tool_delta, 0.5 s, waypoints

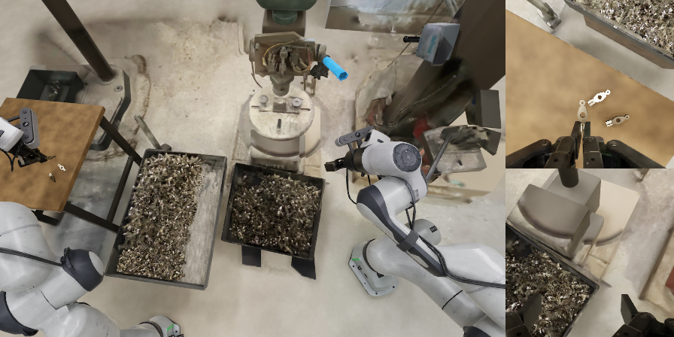R 276 908 439, -17 89 42, 93 1 36, 87. L -721 782 405, -2 100 3, 36 3 -93, 7. Camera 1319, -3 91 41, 100 4 0

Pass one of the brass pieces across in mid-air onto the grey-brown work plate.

R479432417525502474500 L632581467491511506493
